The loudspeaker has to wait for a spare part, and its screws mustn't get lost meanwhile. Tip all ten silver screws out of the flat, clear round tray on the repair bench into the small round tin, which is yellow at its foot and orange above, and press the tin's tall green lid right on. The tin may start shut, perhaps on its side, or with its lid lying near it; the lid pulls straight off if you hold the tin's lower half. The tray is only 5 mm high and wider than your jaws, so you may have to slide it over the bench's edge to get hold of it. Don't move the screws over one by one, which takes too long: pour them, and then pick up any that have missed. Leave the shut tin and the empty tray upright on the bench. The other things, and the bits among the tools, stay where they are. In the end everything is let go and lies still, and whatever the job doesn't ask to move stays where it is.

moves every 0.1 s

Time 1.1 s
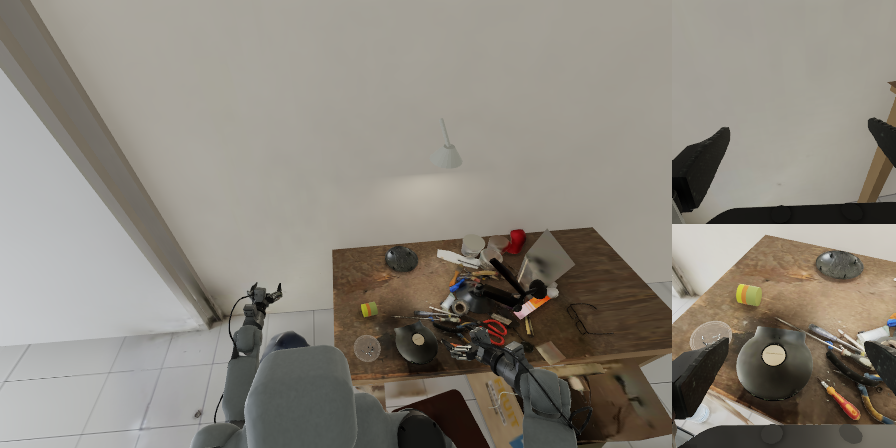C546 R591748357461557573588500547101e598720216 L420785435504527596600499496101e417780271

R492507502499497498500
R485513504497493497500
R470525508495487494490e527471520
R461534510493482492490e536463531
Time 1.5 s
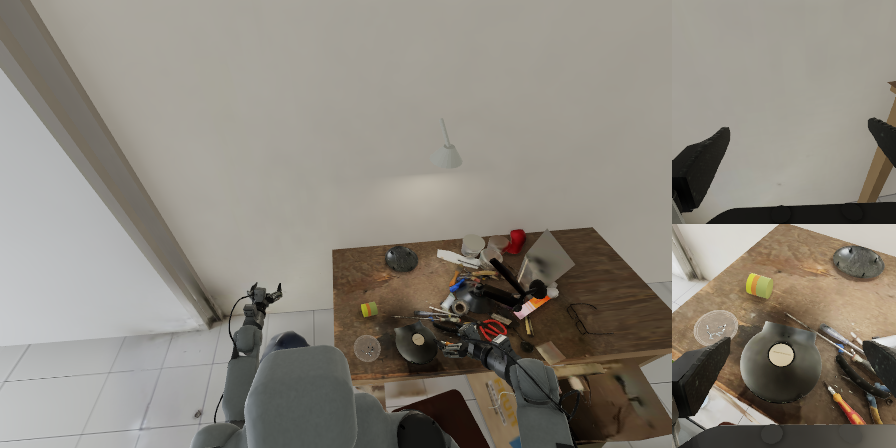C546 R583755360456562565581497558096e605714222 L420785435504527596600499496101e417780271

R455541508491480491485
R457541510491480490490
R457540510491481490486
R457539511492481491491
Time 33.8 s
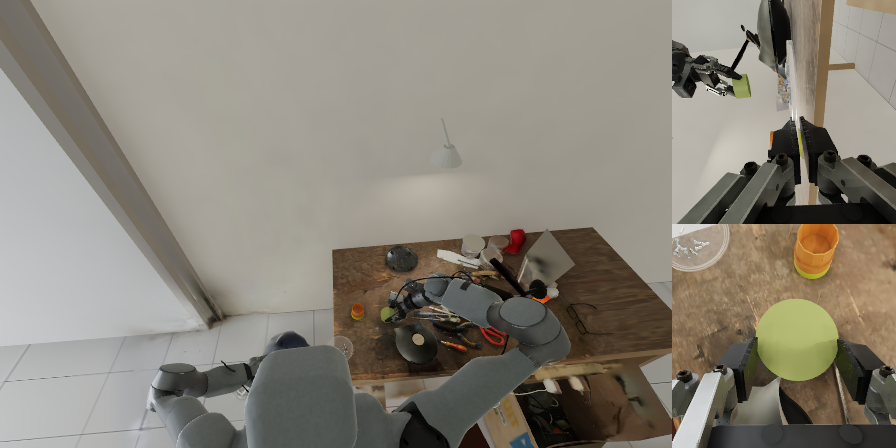C546 R545788392454588513528501596055e608664318 L490810369595500533500600498004e373737311

L519457518499497498497
L525458523496495498497
L533470527492492496497
L536480533490488495497e512515503
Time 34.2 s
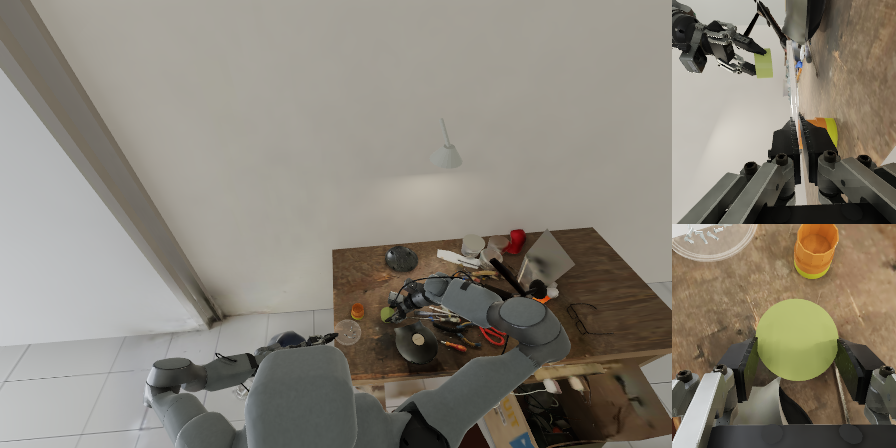C546 R545788392454588513528501596055e608664318 L500797380590501543504599490004e372734313

L539491531489487495497e518524504
L538495530488486495497
L530497523491490496497
L522496515494494497497
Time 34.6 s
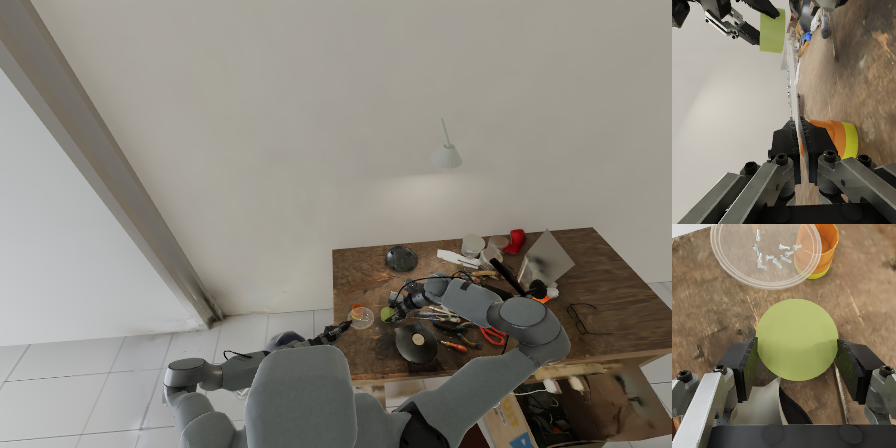C546 R545788392454588513528501596055e608664318 L513795391582503557512596477004e380742315

L509501509496496499497
L503500502
L500502499
hold
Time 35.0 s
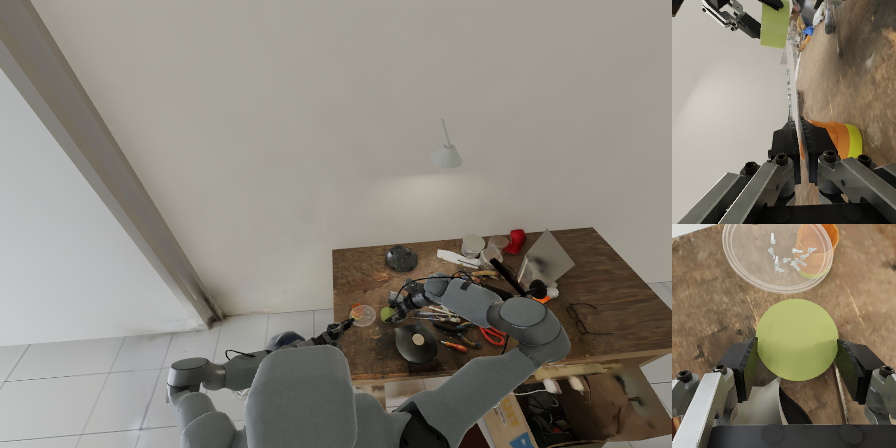C546 R545788392454588513528501596055e608664318 L515795393581504559514596475004e381743315

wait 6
L502499498498500499497
L503499496495500497497
L503497496495500497497
L501498497496500498497
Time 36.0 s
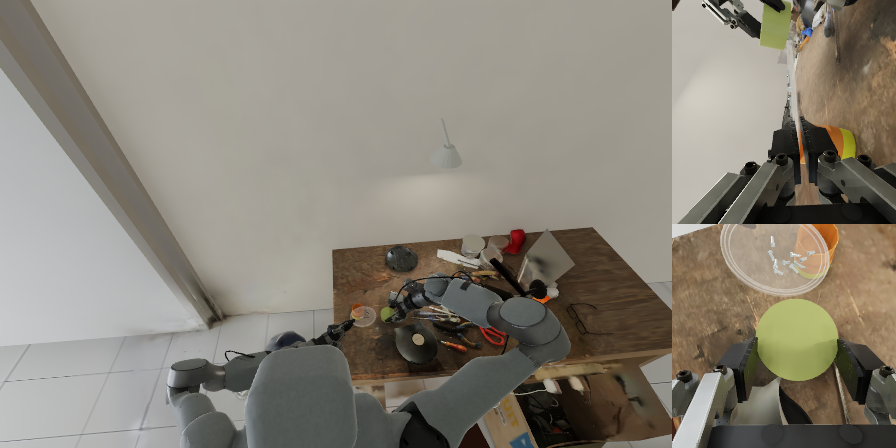C546 R545788392454588513528501596055e608664318 L515796392580506559516594469004e381743315

L501497499497500498497
L501498499
L501498499499500499497
L501499499498500499497
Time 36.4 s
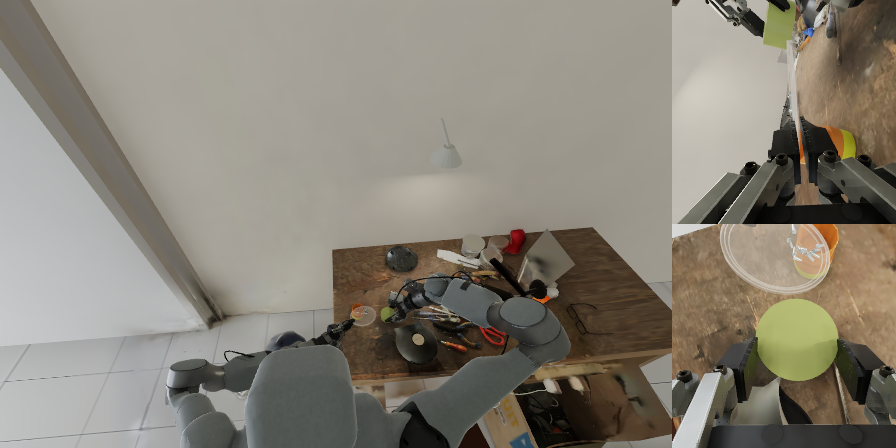C546 R545788392454588513528501596055e608664318 L515795392580506559517593467004e381743315

hold
L501498499
L500498499499501499497
L500498499
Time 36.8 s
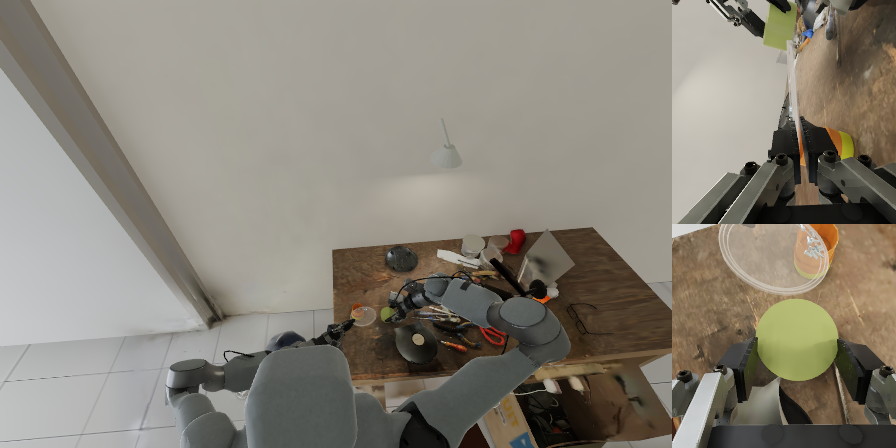C546 R545788392454588513528501596055e608664318 L515795392581506559518592465004e381743314

L500498500499500499497
L500498500498500498497
L501497500497500498497
L501497500496500498497
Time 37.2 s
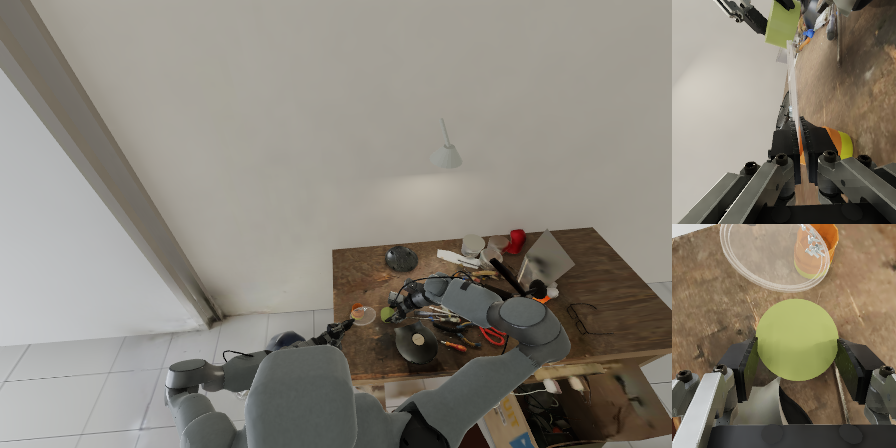C546 R545788392454588513528501596055e608664318 L515795392580507559520590462004e380743314

L501494500494500496497
L500493500492500496497
L500492501489499496497
L501489503488499495497
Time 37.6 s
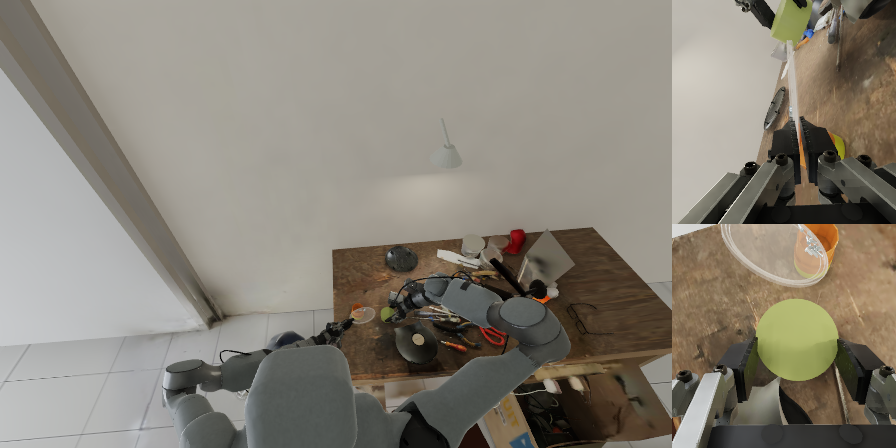C546 R545788392454588513528501596055e608664318 L515794392580512559525583449004e379742314

L502486504486498493497
L501487505484498493497
L501487505482498493497
L500486508482496493497
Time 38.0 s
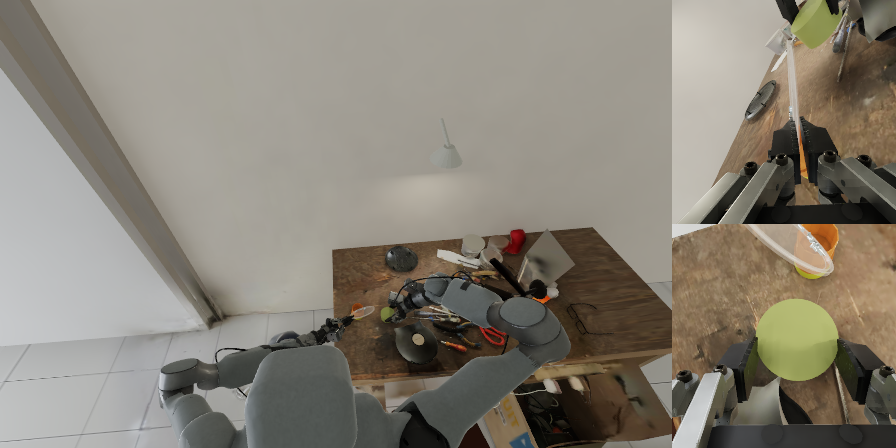C546 R545788392454588513528501596056e608664318 L515791394579520558535564431004e377741313

L500487508481495492497e498503495
L500488507480495490497e499506493
L498490508481494489497
L498492508483495489497
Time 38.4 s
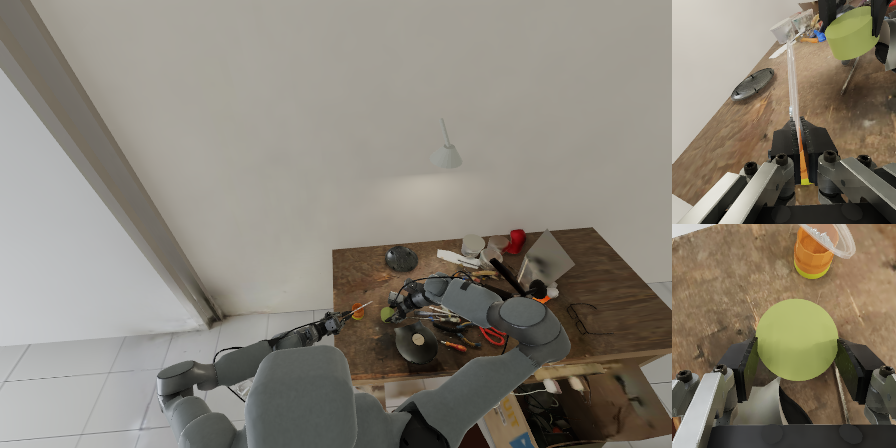C546 R545788392454588513528501596056e608664318 L515787397578526557548536420004e377742311

L498495506486496490497
L497497506488495492497
L498499504492497495497
L501498502495499497497
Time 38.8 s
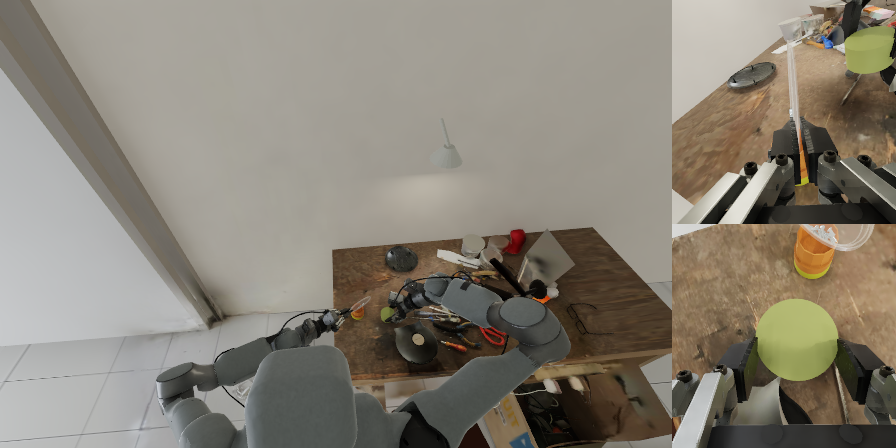C546 R545788392454588513528501596056e608664318 L514787399577528557554518418004e377743310

L501498501
hold
hold
hold
L500498499499500501497
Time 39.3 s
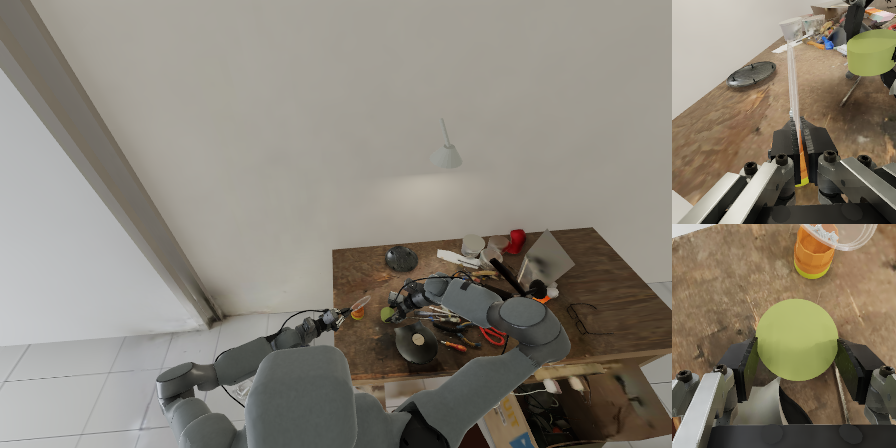C546 R545788392454588513528501596056e608664318 L514787399577529557555516418004e377743310

L499498499497499503497
L499495500496499504497
L499492501496500505497
L499494503496499501497
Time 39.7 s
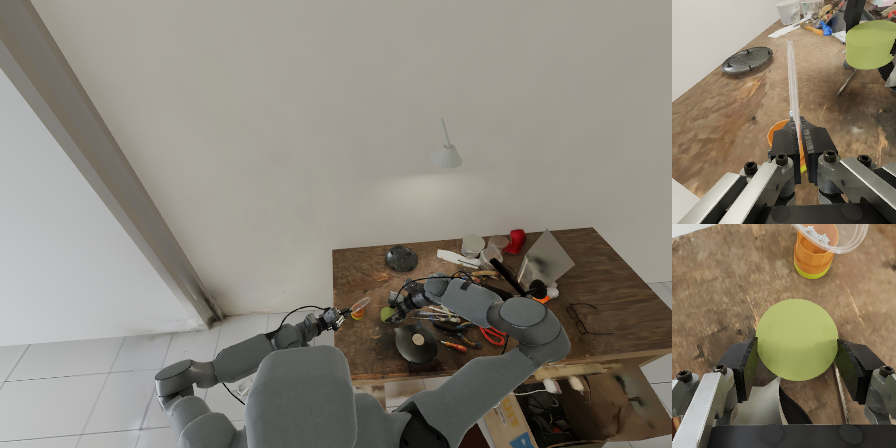C546 R545788392454588513528501596056e608664318 L513786399575537556555514417004e377742312

L499496504496498497497
L499501503494497495497
L498503503493496495497
L498501503494496495497
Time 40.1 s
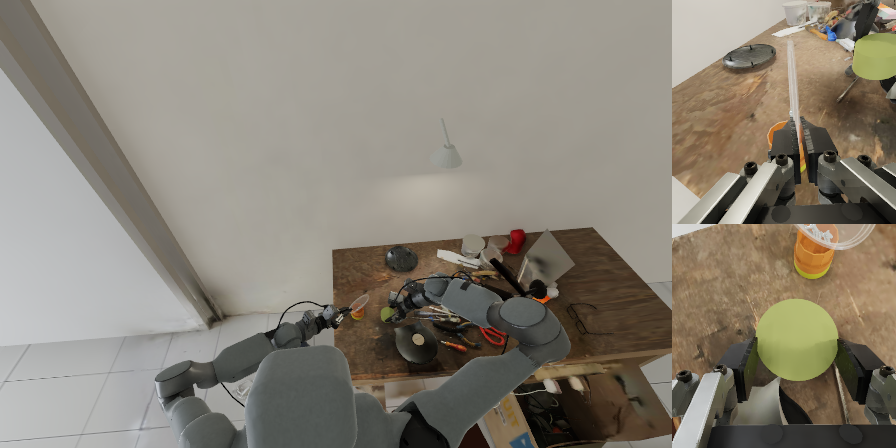C546 R545788392454588513528501596056e608664318 L513786400574537556559503419004e377742311

L498501503494497495497
L498501504494497496497
L498500504495497496497
L499500503495497495497
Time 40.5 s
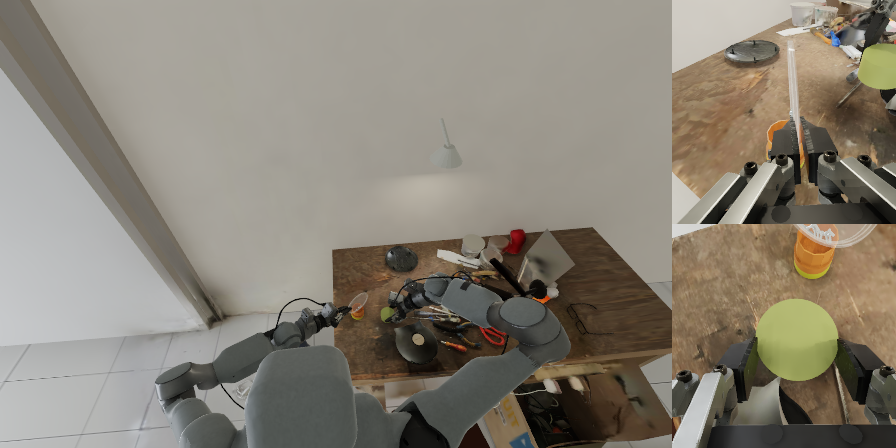C546 R545788392454588513528501596056e608664318 L512786401575537555562492422004e377744310

L498501503495497495497
L498500503494497495497
L498500504493496494497
L497501504492495493497
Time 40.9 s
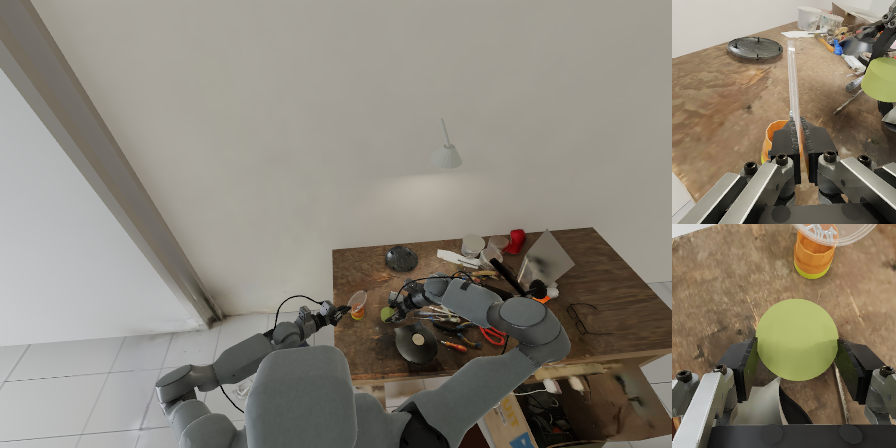C546 R545788392454588513528501596056e608664318 L511786402575536555565479427004e378746308

L496502504492495493497
L496501504492495492497
L496501504492495492497e504511490
L497502503494497494497e503510491
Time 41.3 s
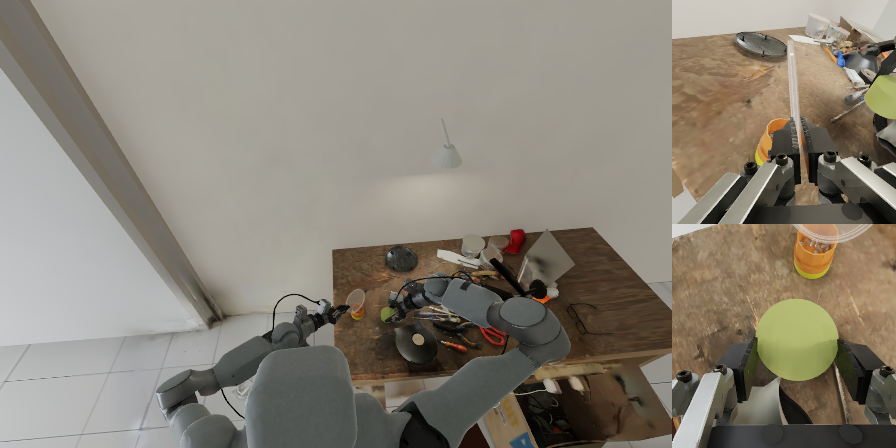C546 R545788392454588513528501596056e608664318 L510786403575535556566464434004e379749306

L497502502496498496497
L498501502498498498497
hold
L499497498504501501497
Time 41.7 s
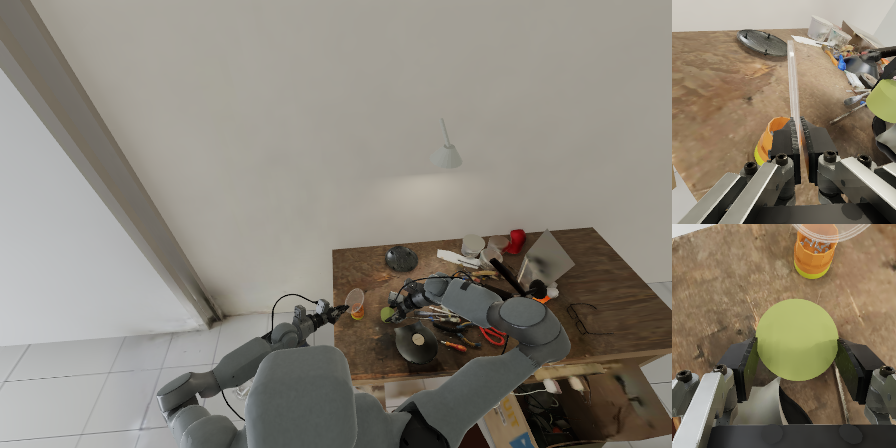C546 R545788392454588513528501596056e608664318 L509787403575534557566461436004e378750304

L499493497509503503497
L496490491519506508497
L493485487528508511497
L491493480532510513497
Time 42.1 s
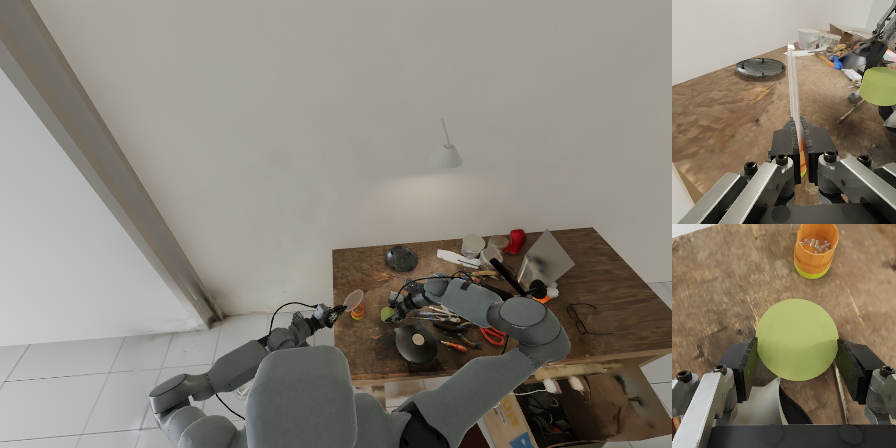C546 R545788392454588513528501596056e608664318 L507782400577524559562493422004e374747302

L489502476534511514497
L487515472534511515497
L484525472534510515497e493502481
L483531471534510515497e496506481
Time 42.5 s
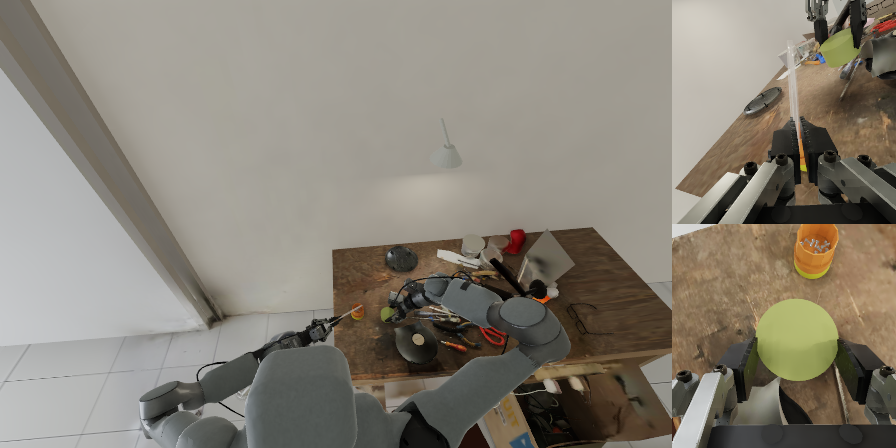C546 R545788392454588513528501596056e608664318 L502786389583509555545549425004e370745296

L482531472533509514497
L482529473533509514497
L482530472534510514497
L482529473534510514497
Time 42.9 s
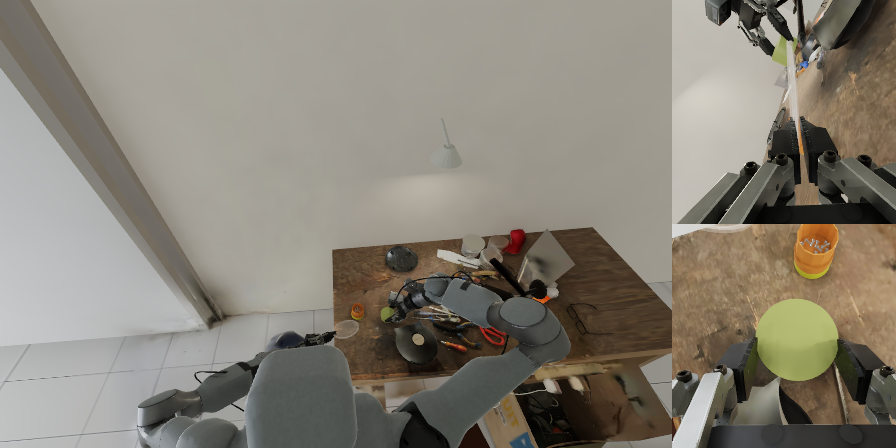C546 R545788392454588513528501596056e608664318 L496796377590500544521588458004e369746292

L481530474533509515497
L484528477529508513497
L486528481525507511497
L491531489514504506497
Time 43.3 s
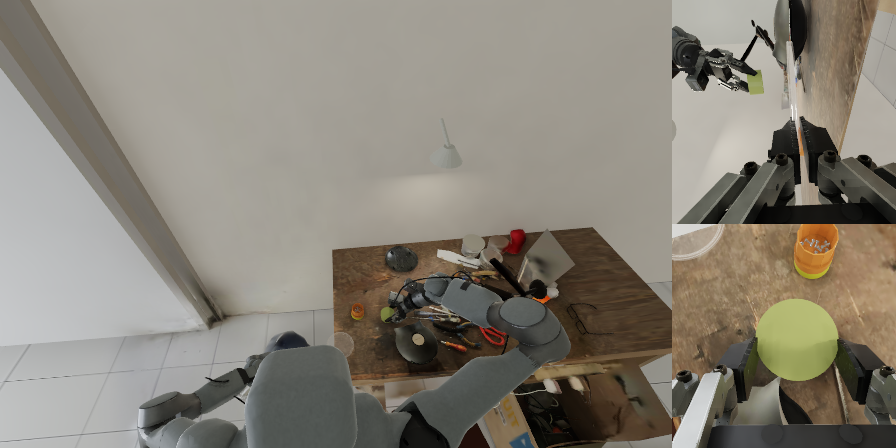C546 R545788392454588513528501596056e608664318 L490806368594499533503600496004e370748291

L495535495505501503497
L498528497
L499519498
L499508500
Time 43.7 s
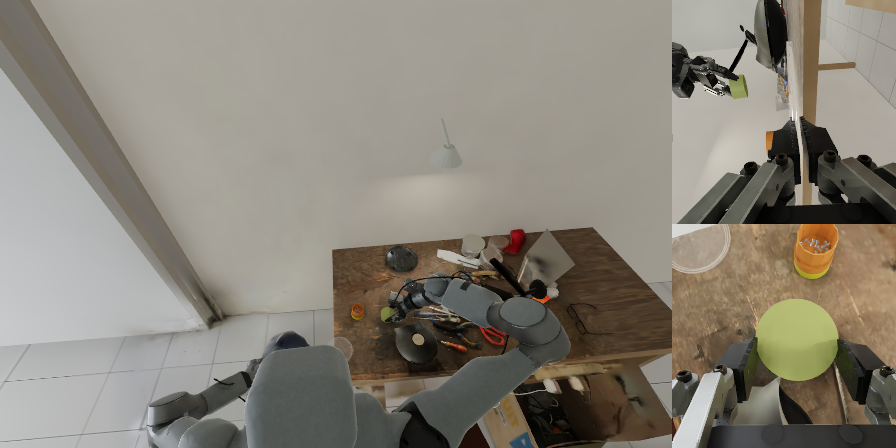C546 R545788392454588513528501596056e608664318 L489815367594500533501600499004e373751292

L500504500
hold
hold
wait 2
L500501499500501500514
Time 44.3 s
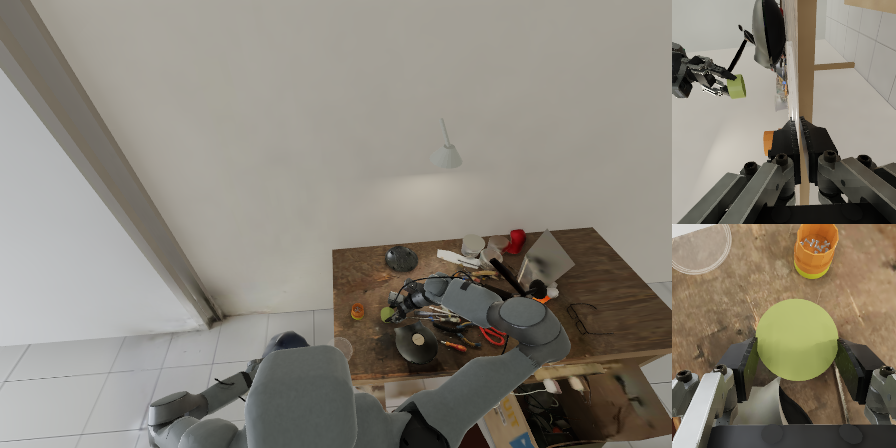C546 R545788392454588513528501596056e608664318 L489816367594500533501600499005e374751293

L500500499500501500513
L500500500500500500510
hold
hold
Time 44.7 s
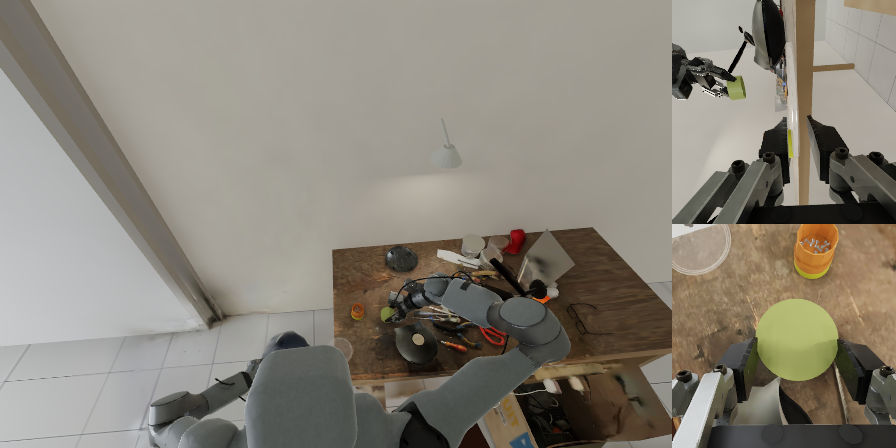C546 R545788392454588513528501596056e608664318 L489816367595500532501600499015e373751292

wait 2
L492499498
L484499495
L483501495495496504500
L488500497489493506500
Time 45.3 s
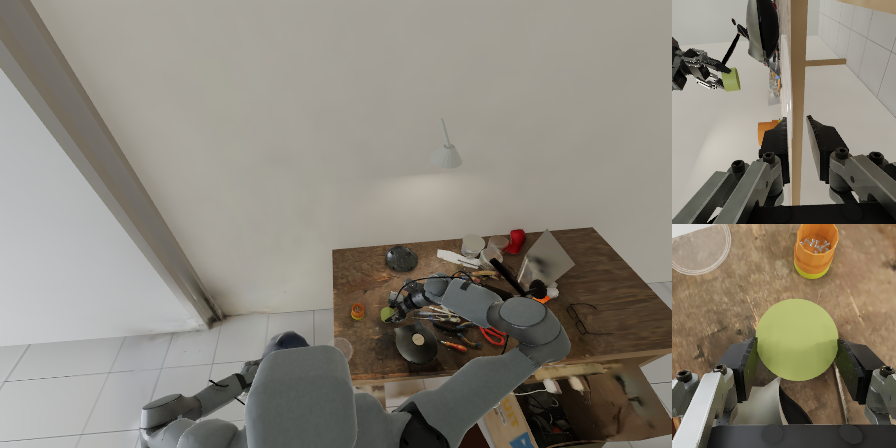C546 R545788392454588513528501596056e608664318 L483817367593506537497600493015e369748289

L495494498482490509500
L498492501478486512500
L502486499479487511500
L505486497480488509500
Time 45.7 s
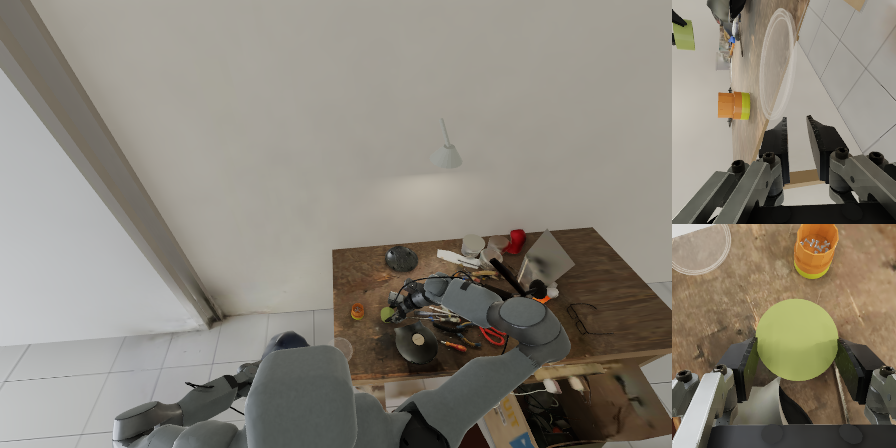C546 R545788392454588513528501596056e608664319 L480818368580536548484590460015e361739283

L504487499487492507500
L504488500493496504500
R498501509500501501490 L508494502497498502500
R495503517501502502490 L515496503
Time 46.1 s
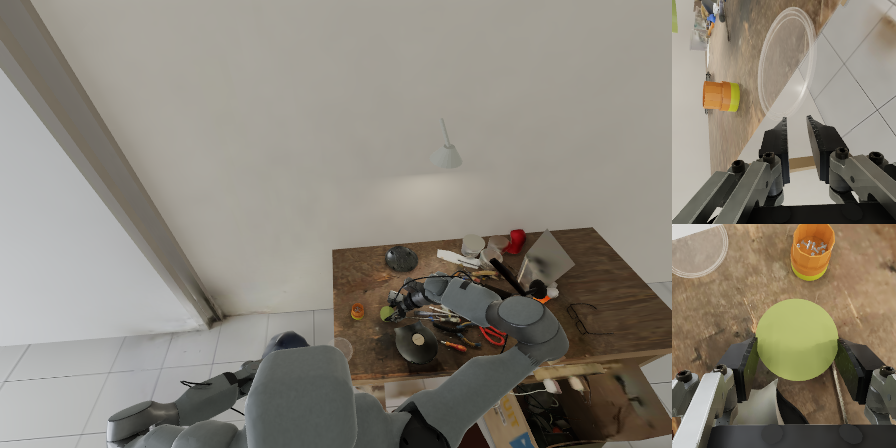C546 R544788394453587513529501596056e607665320 L482816367574545549482585450015e360737283

R492504527501503503490 L521496503
R491505533501504503490 L523496503
R491506536502504503490 L522496502
R491507535502504504490 L520496502
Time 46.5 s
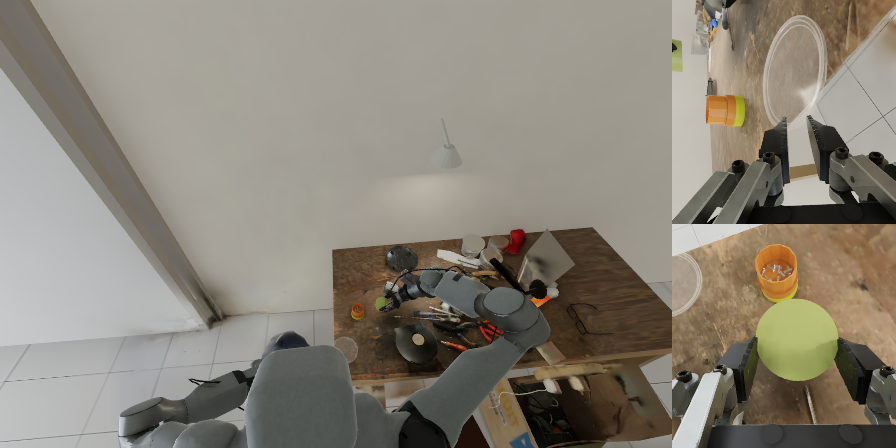C546 R540790407449584517534501594056e603668328 L491815368575545549482585450015e363741286

R492507535502504504490 L517500502
R492506536502504503490 L516502502e510513503
R492505530501503502490 L512503501e508511501
R493504524501503502490e494515512 L507504501
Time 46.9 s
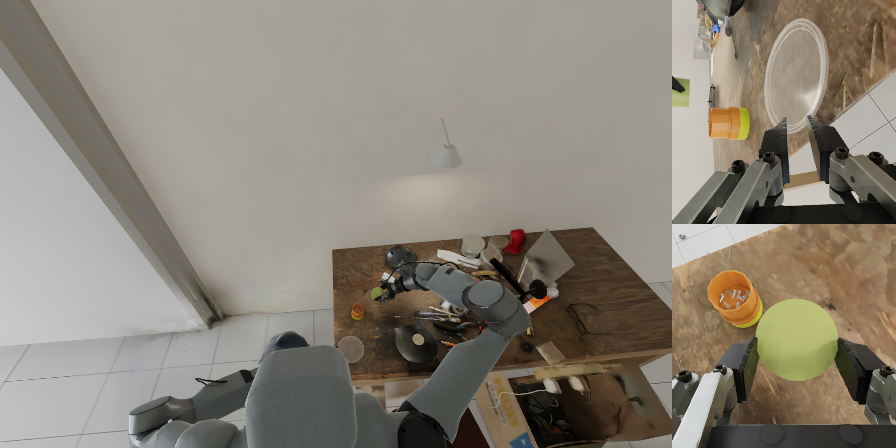C546 R537792420447582522539500592056e598673336 L497814369575544549482585451015e366745288

R496503512e499511505 L503504500
R499501503 L500504500
L497500499497498497500
L496497499494495494500
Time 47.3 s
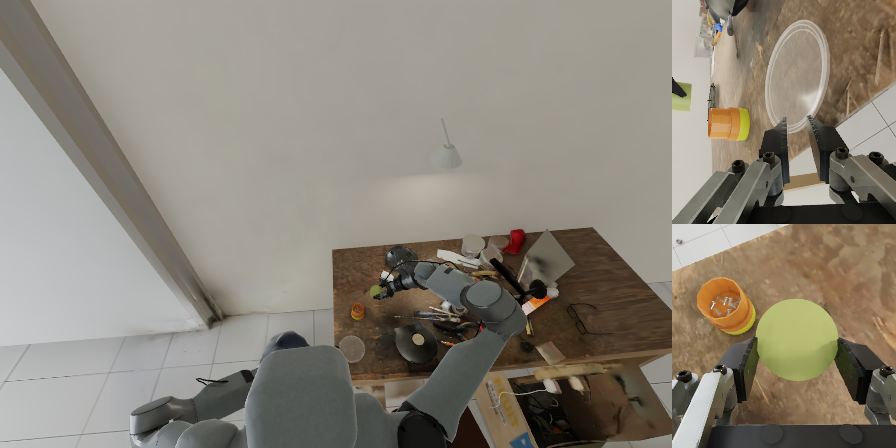C546 R536793421446581523539500592056e598675337 L497814369575544549486584448015e367746287

L493488500489490488512
L492478501486486482512
L496480510483485480520
L503486517481486479514
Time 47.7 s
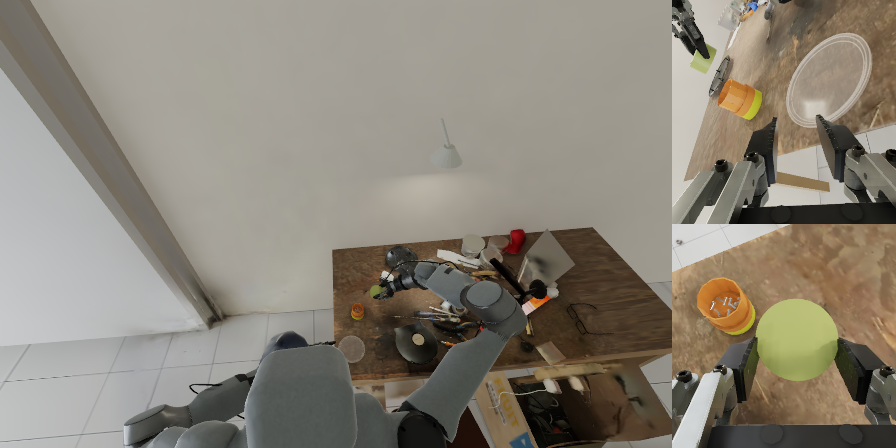C546 R536793422446581523540500592056e598675336 L496807371575537555518568429033e367747282

L509490528481486478521
L512496534480486479515
L513499537480487479522
L513499538480487479516
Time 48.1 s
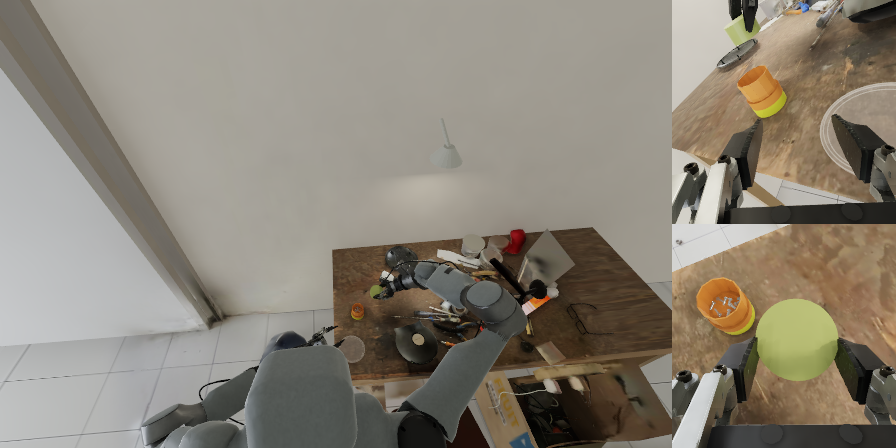C546 R536793422446581523540500592056e598675336 L502804384575530559550533420058e375756284

L511500536481487480521
L511499534482487482514e531526501
L507501524487491487513e524519499
L504500516492494491507
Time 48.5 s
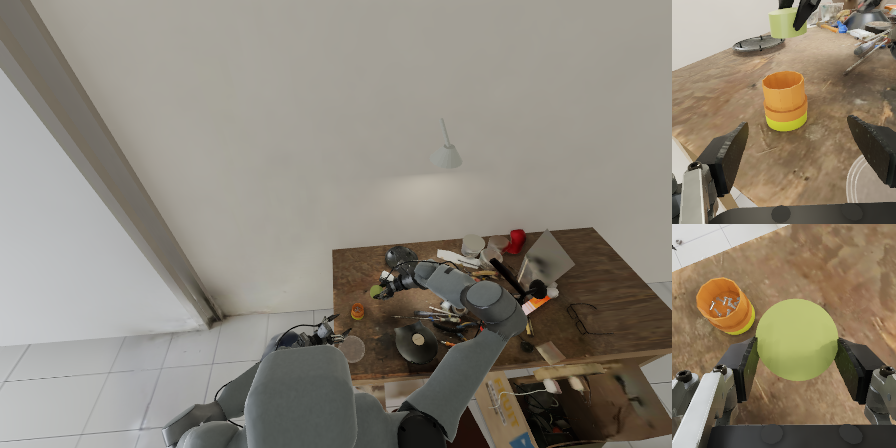C546 R536793422446581523540500592056e598675336 L507803395572527564566502425078e385764285

L500502509496497496500
L500501503
L499501501
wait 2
L500510502
